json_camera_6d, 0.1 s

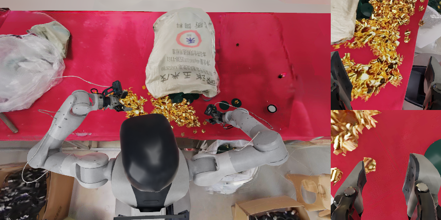R 299 52 1181, -52 2 85, 51 -79 33, 46. L -195 -45 933, 84 -4 55, 33 83 -45, 94. Camera 1168, 2 -38 -92
{"right": {"position": [0.299, 0.052, 1.181], "rotation": [-0.683, -0.608, -0.404, 0.511, -0.794, 0.331], "gripper": 0.046}, "left": {"position": [-0.195, -0.045, 0.933], "rotation": [0.436, -0.560, -0.704, 0.331, 0.827, -0.453], "gripper": 0.094}}

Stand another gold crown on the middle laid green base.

{"right": {"position": [0.287, 0.071, 1.180], "rotation": [-0.714, -0.546, -0.438, 0.423, -0.835, 0.352], "gripper": 0.047}, "left": {"position": [-0.195, -0.045, 0.933], "rotation": [0.436, -0.561, -0.704, 0.330, 0.827, -0.455], "gripper": 0.095}}
